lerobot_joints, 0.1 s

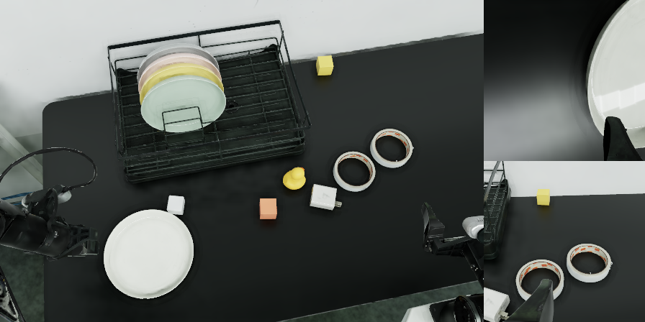R joints -5 -2 1 -3 27 3, 169 -321 236, 91 -11 -40, -12 -99 1, 100. L joints 20 112 -53 -27 49 44, 279 318 102, -6 -37 -93, -13 -92 37, 24. Camera 21 78 934, 40 -9 -91, -23 -97 0
{"right_j1.pos": -5.0, "right_j2.pos": -1.7, "right_j3.pos": 1.3, "right_j4.pos": -3.2, "right_j5.pos": 27.4, "right_j6.pos": 2.7, "right_grip.pos": 100, "left_j1.pos": 19.6, "left_j2.pos": 111.5, "left_j3.pos": -52.6, "left_j4.pos": -26.6, "left_j5.pos": 49.3, "left_j6.pos": 44.3, "left_grip.pos": 24}

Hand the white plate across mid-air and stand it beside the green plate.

{"right_j1.pos": -5.0, "right_j2.pos": -1.7, "right_j3.pos": 1.3, "right_j4.pos": -3.2, "right_j5.pos": 27.4, "right_j6.pos": 2.7, "right_grip.pos": 100, "left_j1.pos": 19.1, "left_j2.pos": 116.4, "left_j3.pos": -51.6, "left_j4.pos": -29.2, "left_j5.pos": 43.5, "left_j6.pos": 47.9, "left_grip.pos": 24}
